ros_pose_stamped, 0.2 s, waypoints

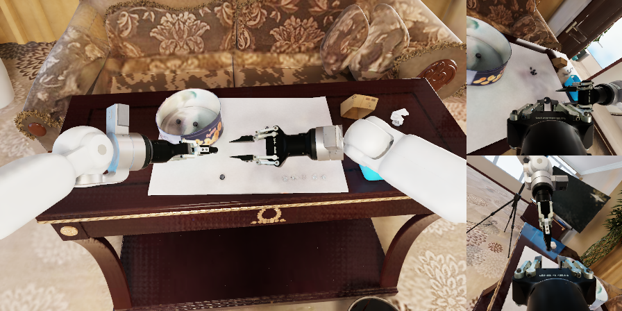R 648 28 140, 20 94 -26, 83 -2 56, 32. L 648 77 140, 41 -77 -49, -44 -64 64, 13. Camera 86 58 765, 66 -3 -75, -5 -100 0
right_pose: {position: {x: 0.6476, y: 0.0275, z: 0.1399}, orientation: {x: -0.437, y: -0.663, z: -0.566, w: 0.222}}
right_gripper: {position: 0.0318}
left_pose: {position: {x: 0.6475, y: 0.0770, z: 0.1402}, orientation: {x: 0.855, y: -0.113, z: 0.296, w: 0.411}}
left_gripper: {position: 0.0133}

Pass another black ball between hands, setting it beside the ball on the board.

right_pose: {position: {x: 0.6488, y: 0.0371, z: 0.1359}, orientation: {x: -0.437, y: -0.663, z: -0.565, w: 0.223}}
right_gripper: {position: 0.0316}
left_pose: {position: {x: 0.6474, y: 0.0677, z: 0.1366}, orientation: {x: 0.855, y: -0.115, z: 0.296, w: 0.410}}
left_gripper: {position: 0.0000}
